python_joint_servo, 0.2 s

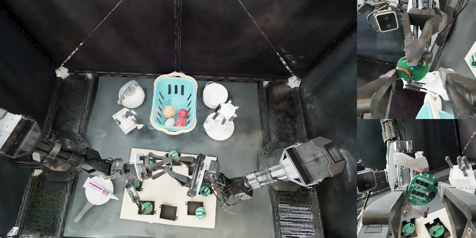R joints 24 15 45 42 -79 -4, -46 -1 212, 30 93 20, 94 -25 -25, 40. L joints -17 5 52 -28 -58 92, -44 12 204, 10 -99 -1, -26 -2 -97, 57. Camera -149 -20 959, 34 1 -94, 4 -100 1
right.servo_j([0.411, 0.266, 0.786, 0.726, -1.373, -0.076])
right.gripper.move(0.040)
left.servo_j([-0.296, 0.080, 0.909, -0.483, -1.020, 1.598])
left.gripper.move(0.057)

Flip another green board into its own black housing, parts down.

right.gripper.move(0.029)
left.servo_j([-0.295, 0.080, 0.889, -0.489, -1.015, 1.601])
